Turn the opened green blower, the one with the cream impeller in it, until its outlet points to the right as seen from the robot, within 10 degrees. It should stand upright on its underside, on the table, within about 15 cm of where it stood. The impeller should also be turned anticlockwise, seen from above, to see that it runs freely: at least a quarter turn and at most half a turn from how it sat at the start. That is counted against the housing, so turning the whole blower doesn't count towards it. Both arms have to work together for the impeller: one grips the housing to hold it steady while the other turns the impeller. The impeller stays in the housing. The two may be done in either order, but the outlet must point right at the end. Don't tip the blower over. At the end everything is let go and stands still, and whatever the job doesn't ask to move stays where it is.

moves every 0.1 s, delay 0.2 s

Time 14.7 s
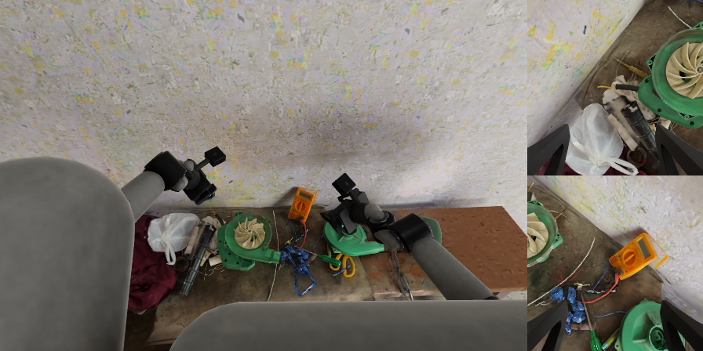C546 R549654362451562561573491568075e595599251 L460645374520589541562521424068e431578274

R471494487502484503495 L504488497494516504500
R471496486501484502495 L505489497494516504495
R471496486501484502500 L505490496494516505500
R472497486501484502500 L506490496493517505495
R475498486501485502500 L505490497494516504500
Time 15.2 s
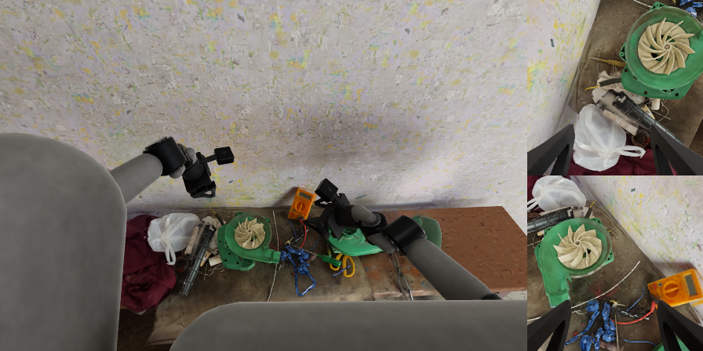C546 R532650355431556546551493586069e597597253 L464641371523595523536514408060e429567279

R484498491501490502500 L502492500497509503500
R487498494501492501495 L505494499497508502500
R486499493500492501495 L505497496496509502500
R483498493500492502500 L504496497496508502500
R487498495501493502500 L503495499497507502500
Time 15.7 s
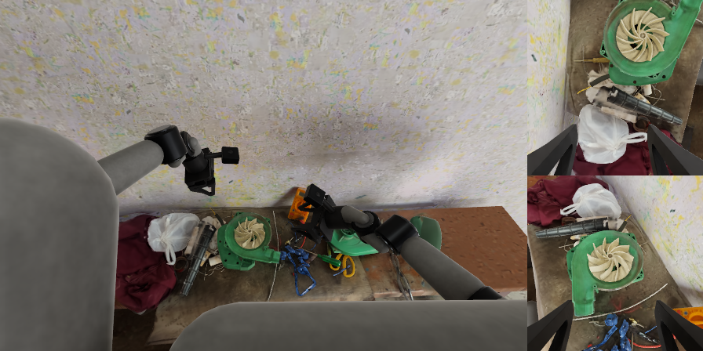C546 R522649349421554530532493595063e597596256 L466638369521597509513506401056e430562283

R491499496501495501500 L503496500499505501500
R492499497500496500500 L503498500499504501494
R491499496500496501500 L502499498498504501494
R492498497501496501500 L502498499498504501500
R492500496500496501500 L502498499498504501500
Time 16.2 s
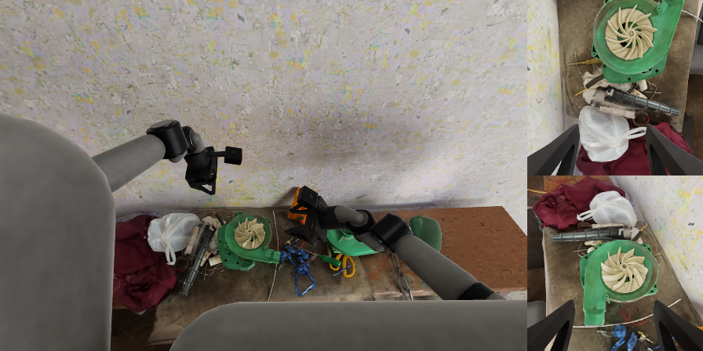C546 R518648347418552524524493597063e596596258 L468637368519598503504503400050e430560285

R491499496500496501500 L502498499498504501500
R493499497501497501500 L502499499499503501500
R496499498
R498501499
R498501499
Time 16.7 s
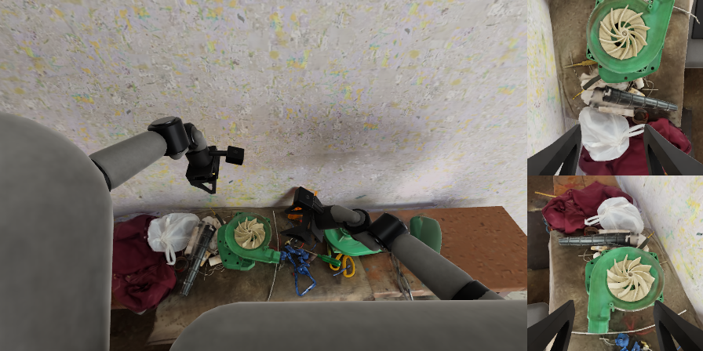C546 R515648346416551521520493598063e595596258 L468636368518598501500501400050e431559285

R498500499
R498500499
R498500499
hold
hold
